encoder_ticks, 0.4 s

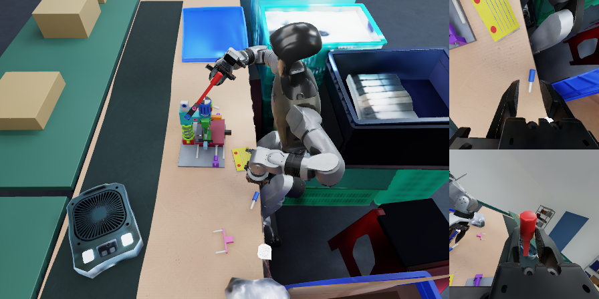R joints -30 -64 14 -31 52 -8 23, 254 -28 325, 33 91 23, 77 -40 49, 20. L joints 57 93 47 -42 -9 7 -66, 125 208 88, -4 -20 -98, -94 33 -3, 33. Camera 260 737 948, -3 -61 -79, -100 5 0
1709,1323,2202,1691,2634,1962,2315,20,2696,3103,2578,1569,1946,2131,1297,33

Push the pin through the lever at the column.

1709,1323,2202,1691,2634,1962,2315,0,2715,3127,2556,1535,2023,2184,1328,34
